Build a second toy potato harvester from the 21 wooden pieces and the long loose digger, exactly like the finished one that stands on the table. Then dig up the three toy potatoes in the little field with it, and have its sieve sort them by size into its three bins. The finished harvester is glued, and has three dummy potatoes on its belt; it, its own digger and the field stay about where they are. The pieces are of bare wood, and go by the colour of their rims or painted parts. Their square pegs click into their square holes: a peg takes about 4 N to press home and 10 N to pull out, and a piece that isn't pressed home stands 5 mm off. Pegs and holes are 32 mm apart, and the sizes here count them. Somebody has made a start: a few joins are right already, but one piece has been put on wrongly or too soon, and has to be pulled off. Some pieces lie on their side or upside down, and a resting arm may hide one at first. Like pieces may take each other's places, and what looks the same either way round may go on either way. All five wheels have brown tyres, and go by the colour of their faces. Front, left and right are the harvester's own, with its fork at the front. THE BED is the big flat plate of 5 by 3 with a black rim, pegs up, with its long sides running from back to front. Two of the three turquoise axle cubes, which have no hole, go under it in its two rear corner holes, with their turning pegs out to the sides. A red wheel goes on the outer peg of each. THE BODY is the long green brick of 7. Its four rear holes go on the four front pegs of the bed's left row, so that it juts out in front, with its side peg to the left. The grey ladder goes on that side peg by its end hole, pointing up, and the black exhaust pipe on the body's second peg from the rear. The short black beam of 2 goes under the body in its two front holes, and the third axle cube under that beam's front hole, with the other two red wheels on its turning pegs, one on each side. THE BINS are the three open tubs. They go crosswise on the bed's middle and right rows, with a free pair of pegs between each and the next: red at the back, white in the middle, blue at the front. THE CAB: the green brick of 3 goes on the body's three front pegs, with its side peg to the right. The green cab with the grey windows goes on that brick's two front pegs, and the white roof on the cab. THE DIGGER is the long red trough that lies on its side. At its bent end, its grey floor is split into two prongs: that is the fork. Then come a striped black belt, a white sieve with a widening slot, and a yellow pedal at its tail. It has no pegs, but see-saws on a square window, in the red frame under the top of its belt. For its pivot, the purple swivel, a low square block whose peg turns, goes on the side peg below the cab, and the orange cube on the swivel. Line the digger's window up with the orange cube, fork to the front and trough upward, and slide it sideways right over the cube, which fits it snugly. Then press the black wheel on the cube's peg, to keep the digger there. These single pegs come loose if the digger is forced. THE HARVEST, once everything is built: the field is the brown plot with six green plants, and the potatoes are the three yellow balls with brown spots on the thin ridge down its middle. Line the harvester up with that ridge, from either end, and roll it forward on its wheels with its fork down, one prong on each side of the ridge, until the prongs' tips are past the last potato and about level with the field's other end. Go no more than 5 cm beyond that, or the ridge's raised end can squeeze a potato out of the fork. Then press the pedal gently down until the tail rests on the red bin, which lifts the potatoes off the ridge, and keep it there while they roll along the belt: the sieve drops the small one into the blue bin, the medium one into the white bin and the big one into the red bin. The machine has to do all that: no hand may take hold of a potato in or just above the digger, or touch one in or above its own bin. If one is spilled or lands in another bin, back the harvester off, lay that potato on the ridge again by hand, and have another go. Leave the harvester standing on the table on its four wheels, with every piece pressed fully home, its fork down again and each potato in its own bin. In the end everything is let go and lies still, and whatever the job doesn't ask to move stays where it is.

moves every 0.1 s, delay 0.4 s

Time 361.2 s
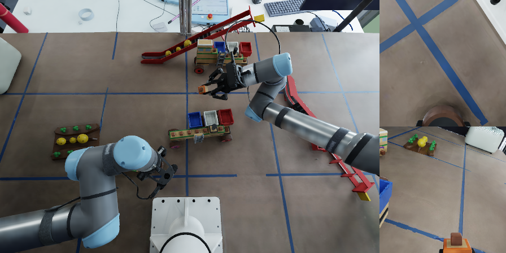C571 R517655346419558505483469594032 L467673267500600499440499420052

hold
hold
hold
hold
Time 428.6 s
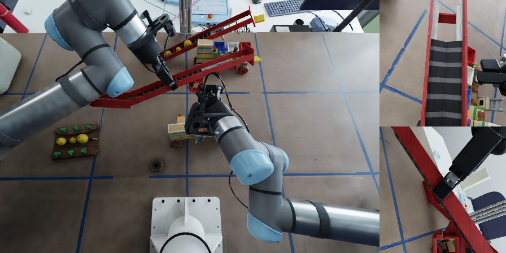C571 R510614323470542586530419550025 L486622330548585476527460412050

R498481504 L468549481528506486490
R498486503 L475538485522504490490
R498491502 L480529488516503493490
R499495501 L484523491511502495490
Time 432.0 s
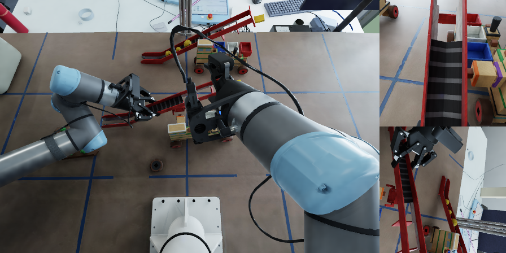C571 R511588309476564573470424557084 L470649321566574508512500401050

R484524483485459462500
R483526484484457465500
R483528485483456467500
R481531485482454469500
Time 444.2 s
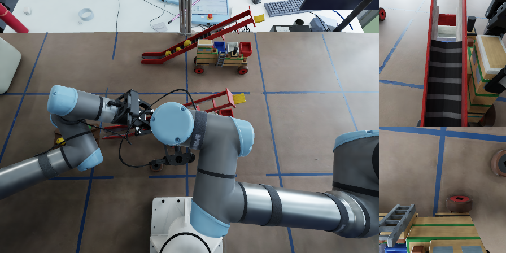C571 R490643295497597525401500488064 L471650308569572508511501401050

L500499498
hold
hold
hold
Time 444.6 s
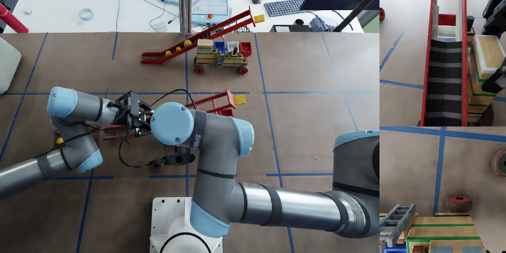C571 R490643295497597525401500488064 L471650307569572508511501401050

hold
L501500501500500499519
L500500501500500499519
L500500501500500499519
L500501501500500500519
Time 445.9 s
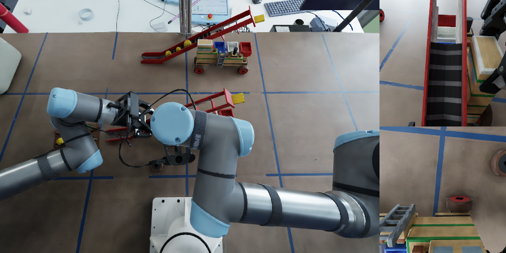C571 R490643295497597525401500488064 L472650306569572508511501401069

hold
L494493499
L488487498
L482480497
L478476496
L472485474501495499500
L467495452501490497500
L468511431502483495500
L471524415502478493500
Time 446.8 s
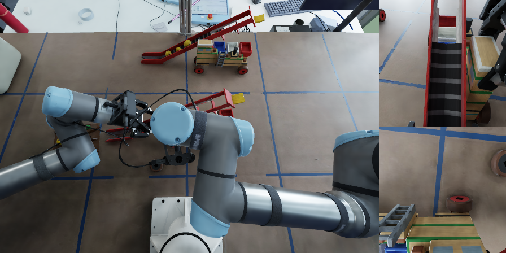C571 R490643295497597525401500488064 L468647306569572508511501401069

L476533410502475491500
L480538409502474490500
L485537417502477491500
L488536425502480491500
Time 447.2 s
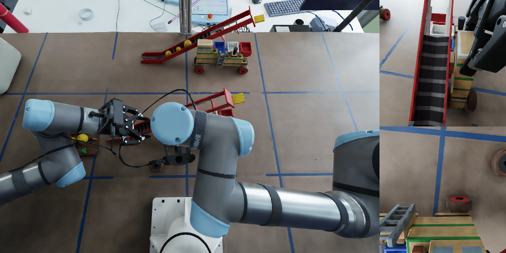C571 R490643295497597525401500488064 L461647295569570516521502402069

L492531440502485493500
L494529452501488495500
L498524466501492497500
L500520476500494498500
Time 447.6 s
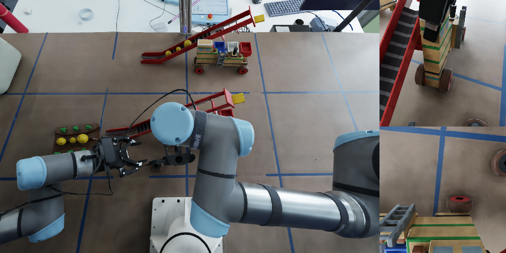C571 R490643295497597525401500488064 L457656274570564532540501408069

L501514484500497498500
L502508490
L502505494
L501502497
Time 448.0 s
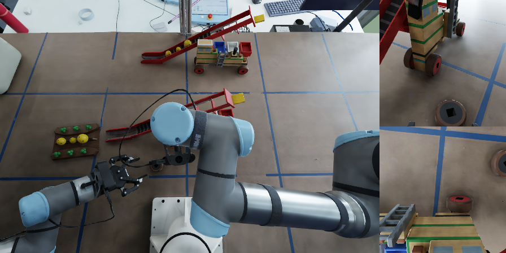C571 R490643295497597525401500488064 L456663263569561539548501413069

L501501498
L501501498
hold
hold
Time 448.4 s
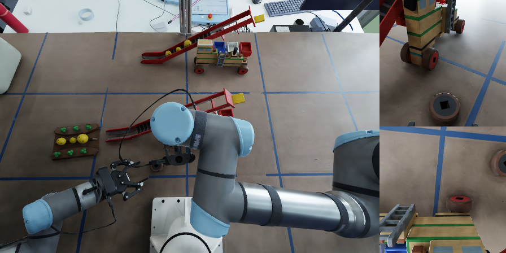C571 R490643295497597525401500488064 L456665261569560540550500413069

hold
hold
hold
hold
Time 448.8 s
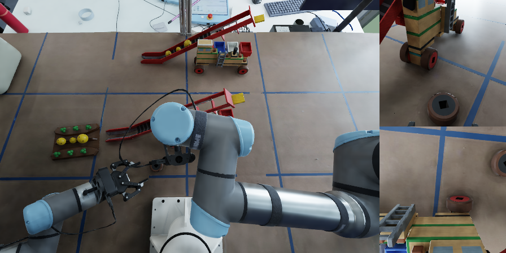C571 R490643295497597525401500488064 L456665261569560540550500413069

L508503506
L516506510
L524510515
L528513518500501501500
L529516518
L528519518
L523517515
L517514512
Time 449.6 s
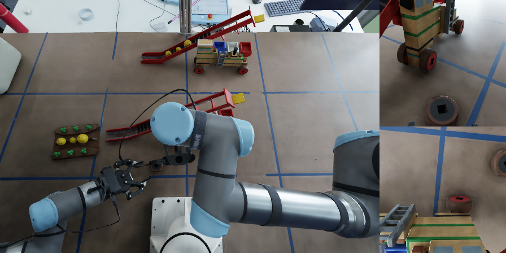C571 R490643295497597525401500488064 L461667263569560540550500413069

L511509508
L506505505
L503503503500500500460
L501501502500500500460
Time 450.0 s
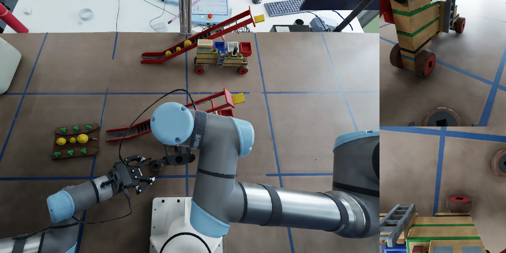C571 R490643295497597525401500488064 L467671267569561539549500413069

L500501501500500500460
hold
L500500500500500500460
L500499500500500500460
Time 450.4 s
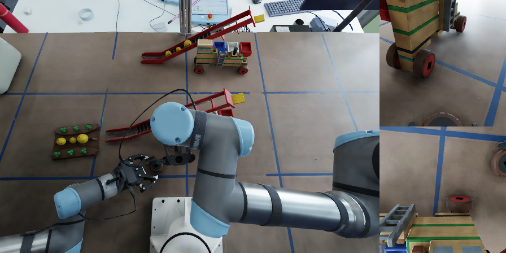C571 R490643295497597525401500488064 L468672268569561539549500413069

L500499500500500500460
L500499500500500500460
hold
hold
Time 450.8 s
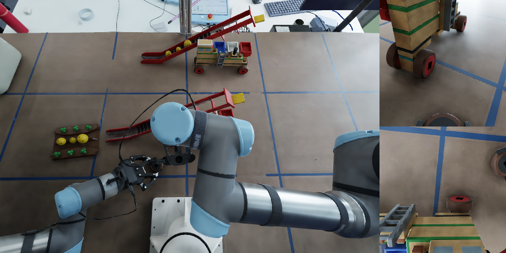C571 R490643295497597525401500488064 L469672268569561539549500413052

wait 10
L499486502
L497471504
L491451519498500500490
L485435533496499500490
L480428550482497500490
L477425562469494500490
L479432569457491502490
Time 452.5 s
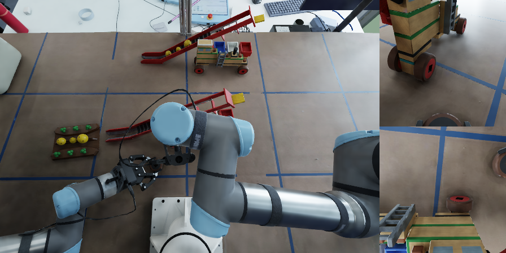C571 R490643295497597525401500488064 L468669268569561539549500413052

L481439571449488504490
L486449571445486507490
L492455571443484510490
L499463571443482514490
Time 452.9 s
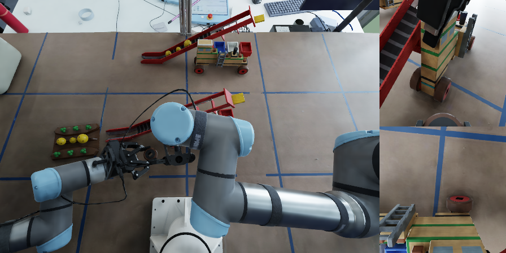C571 R490643295497597525401500488064 L464652281569566530551486415052

L503471572443481517490
L512478572444480521490
L519484572446479524490
L530493570448479527490
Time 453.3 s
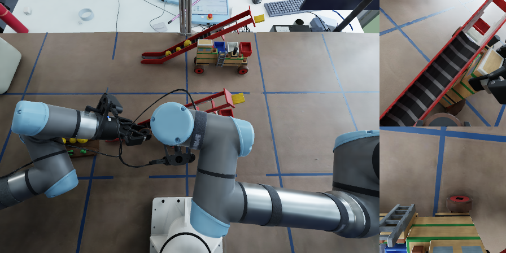C571 R490643295497597525401500488064 L462641298562578504561455435052

L540501568450479530490
L554515554454480532490
L565526540457481533490
L566532518468485527490
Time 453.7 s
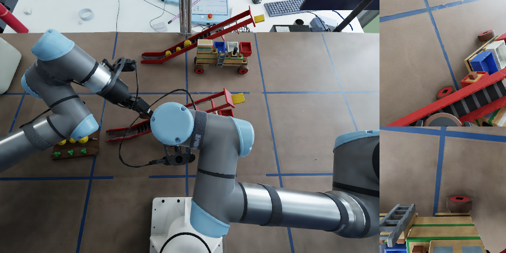C571 R490643295497597525401500488064 L464638315548584475579446470052

L564535499477489520490
L552531484486493513490
L540526477492496507490
L527518477496498504490
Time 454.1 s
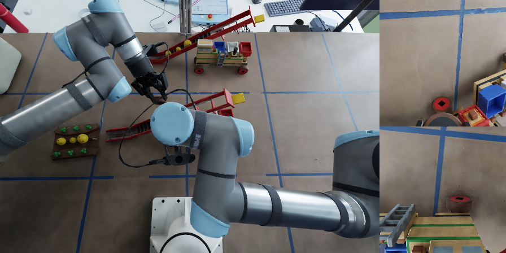C571 R490643295497597525401500488064 L477642328532581450593464502052

L518513478
L511508484
L506505489
L504503493
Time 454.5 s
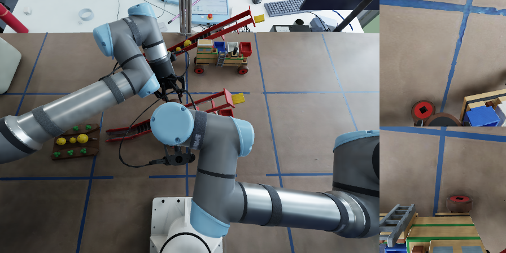C571 R490643295497597525401500488064 L489649325527577443596474511052

L502502496
L501502497
L500501498
hold
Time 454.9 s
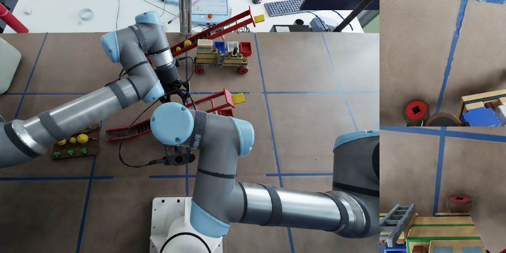C571 R490643295497597525401500488064 L491651322527577443596475511052

hold
hold
hold
hold
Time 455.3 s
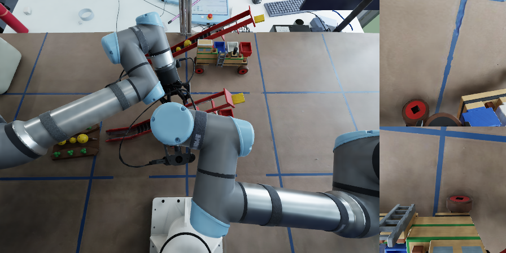C571 R490643295497597525401500488064 L491651321527577443596475511052

hold
L501500496
L502500491499500499490
L502500491
L502499493
L502499495
L501499498
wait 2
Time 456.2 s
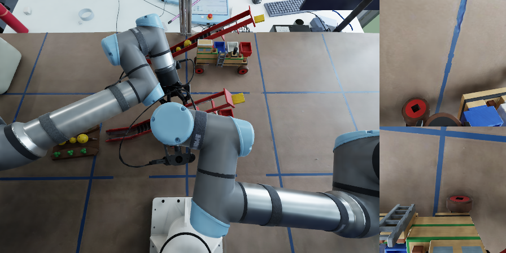C571 R490643295497597525401500488064 L491651319527577442596475511052

hold
L501500499
hold
L501500498
L501500498
L500500497
L500500497
L500500497
L500500497
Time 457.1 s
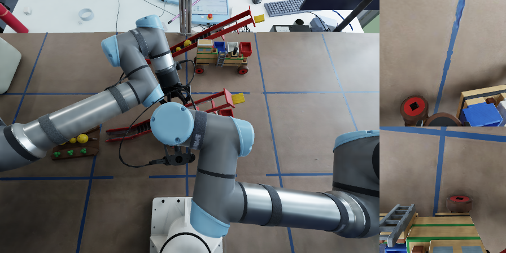C571 R490643295497597525401500488064 L492651318528577442596474511052

L500501497
L500501497
L500500498
hold
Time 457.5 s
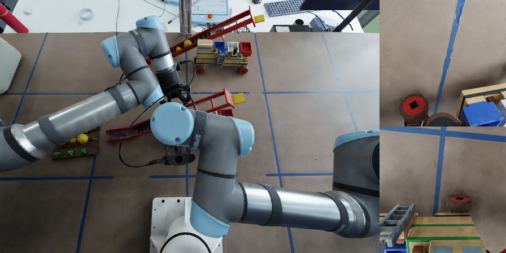C571 R490643295497597525401500488064 L492651318528576442596474512052

hold
hold
hold
L500501499
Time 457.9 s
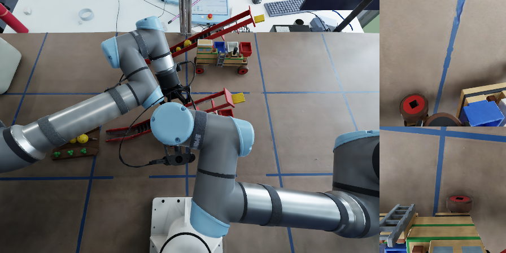C571 R490643295497597525401500488064 L492651317528576442596474512052

L500501498
L500501498
L500500497
L500500497
L500500497
L500500497
L501500497
L501501497
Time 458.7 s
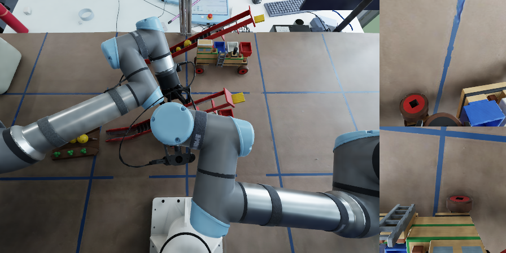C571 R490643295497597525401500488064 L492651316527577442596474511052

L501501497
L501501496
L500500497
L500500497
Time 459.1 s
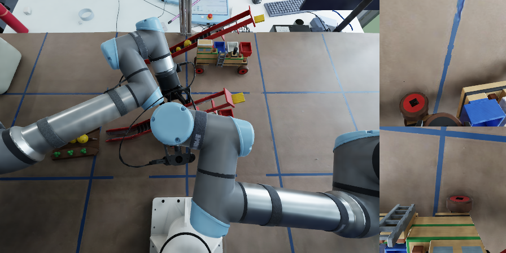C571 R490643295497597525401500488064 L492651316527577442596474511052

hold
hold
hold
hold
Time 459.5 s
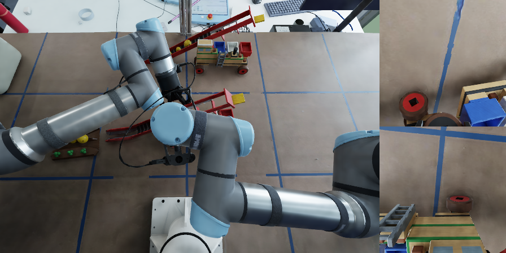C571 R490643295497597525401500488064 L492651315527577442596474511052

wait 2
L500500500500500500521
L500500500500500500521
L500500500500500500521
L500500500500500500521
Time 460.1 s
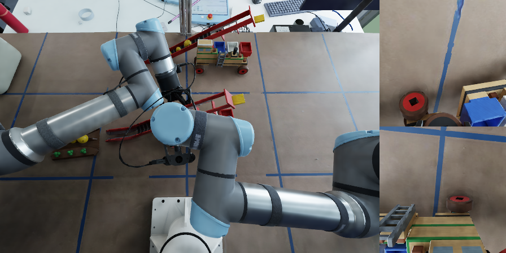C571 R490643295497597525401500488064 L492651315527577442596474511052

L500501500500500500518
hold
hold
hold
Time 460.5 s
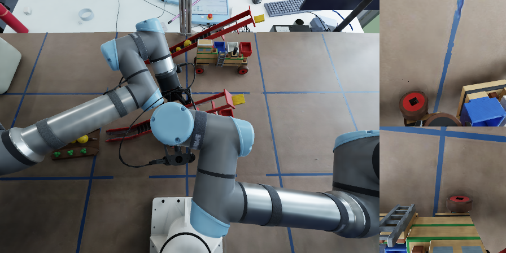C571 R490643295497597525401500488064 L492651315527577442596474511069

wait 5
L498493505
L495485510
L493478515
L492471520
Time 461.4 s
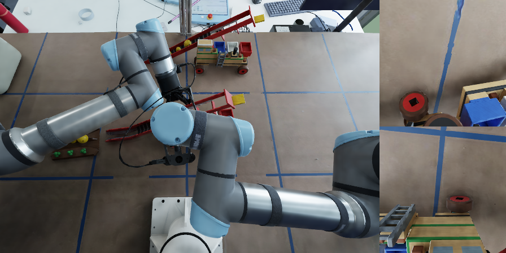C571 R490643295497597525401500488064 L492651315527577442596474511072

L494475517
L496482513
L499488508
L500492505
L501494503
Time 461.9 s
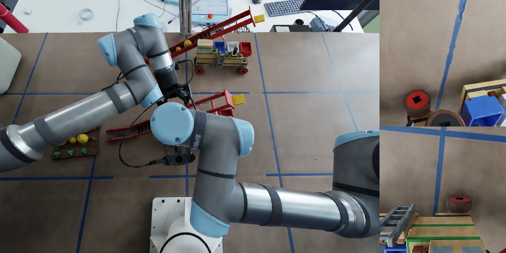C571 R490643295497597525401500488064 L490647318527577442596475511072

L501495502
L501495502
L501497501
L501498501
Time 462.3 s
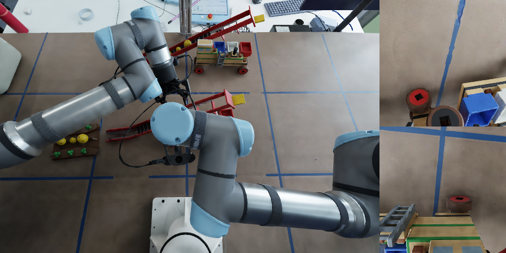C571 R490643295497597525401500488064 L489645319527577442596475511072

hold
hold
hold
hold
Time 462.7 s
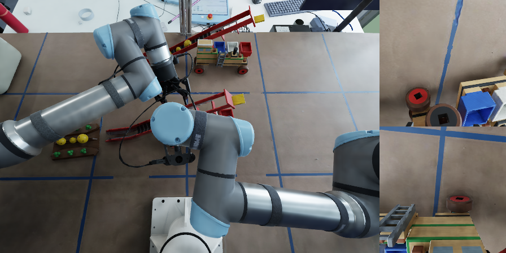C571 R490643295497597525401500488064 L490644320527577442596474511072

hold
R500500500500500500520
R500500500500500500520
R500500500500500500520
R500500500500500500520
R500500500500500500520
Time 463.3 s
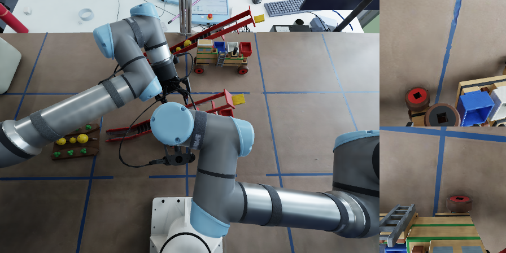C571 R490643295497597525401500488064 L490644320527577442596474511072

R500500500500500500507
hold
hold
hold
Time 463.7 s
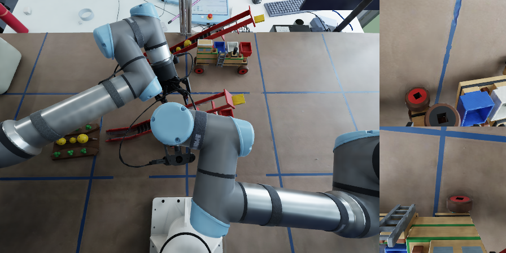C571 R490643295497597525401500488085 L490644320527577442596474511072

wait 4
R500490497
R500480495
R501468492
R500457489
R510442489497500501500
R520431490494500500500
R541430494491500500500
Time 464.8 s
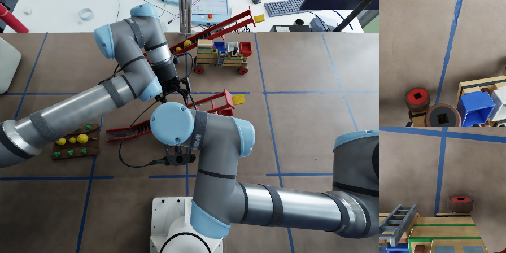C571 R490641294498597525401501488084 L490644320527577442596474511072

R559432499489500499500
R577446502487500499500
R590459504486501499500
R593475505486501499500 L497486505503499502512
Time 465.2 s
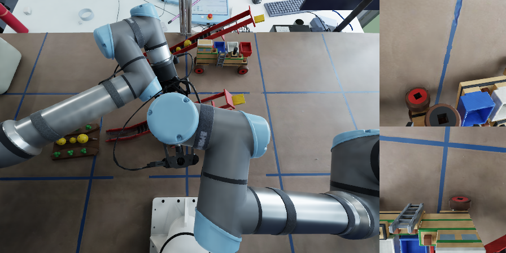C571 R493628292498597522401500488084 L490644320527577442596474511072

R593486505487501499500 L494472509506499504512
R582496505489500499500 L493448505514498508512
R573503504491500499500 L492429500521497511512
R556507504494500499500 L495423478529496515500
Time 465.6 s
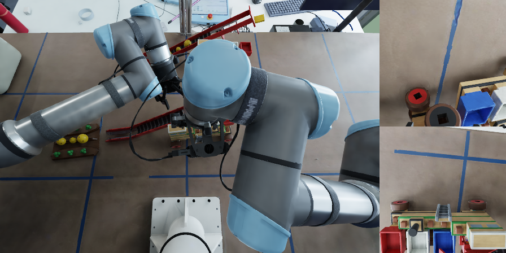C571 R509616292499599513401500488084 L490644320527577442596474511072

R543509503495500500500 L498422458534495518500
R531509503 L501442438536495519500
R523509502 L503462424536495518500
R514506502 L503486428532495515500
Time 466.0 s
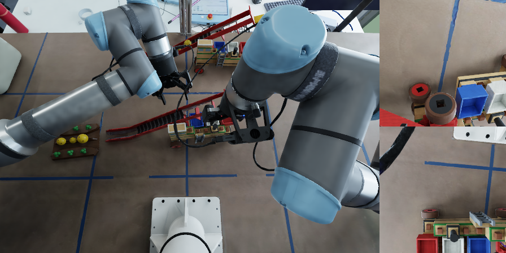C571 R531615294500600502401501488084 L489632320522585452598480510084

R508503501 L503505435527496512500
R504501501 L502516452520497508500
R502500501 L502522467515498506500
L501522480510498504500
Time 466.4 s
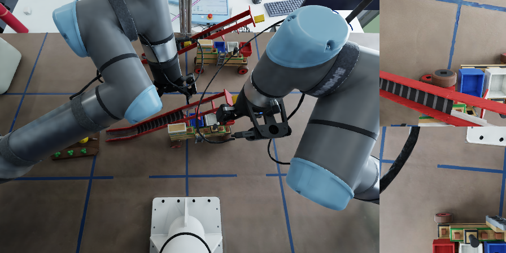C571 R539618294500600500401500488084 L490619305508598480599494509084

L501521488507499503500
L501515494504499502500
L500509497
L500505499
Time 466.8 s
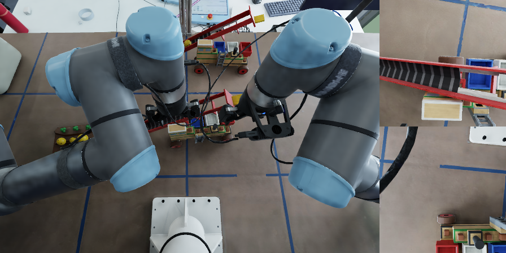C571 R540618294500600499401500488084 L490623294501600496599499511084

L500503500
L500502500
L500502500
hold
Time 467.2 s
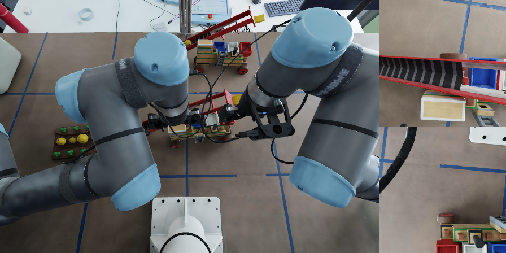C571 R540618294500600500401500488084 L490626293500600499599500512084

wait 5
L499509503
L499519507
L498528509
L498534510
L498537508
L499538506
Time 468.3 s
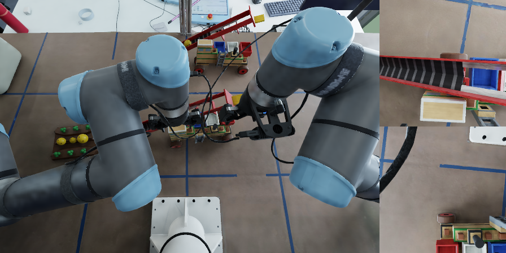C571 R540618294500600500401500488084 L490628293499600500599501512084

L499532503
L500525502
L500516501
L500509500
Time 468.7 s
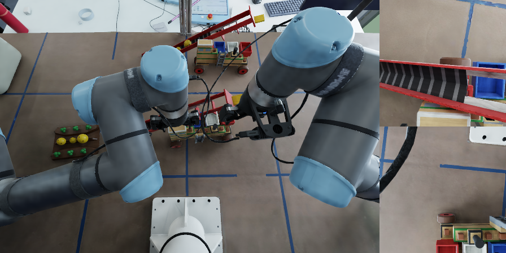C571 R540618294500600500401500488084 L490635295499600500599501512084

L500505500500500500460
L500502500500500500460
L500501500500500500460
hold
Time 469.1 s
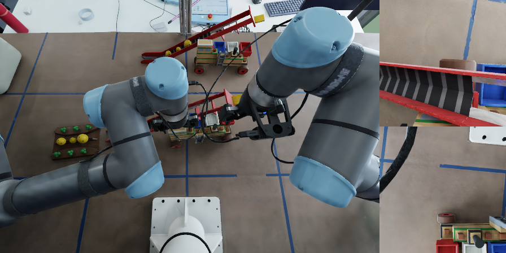C571 R540618294500600500401500488084 L490642296499600500599501512084

L500500500500500500460
L500499500500500500460
L500499500500500500460
L500499500500500500460
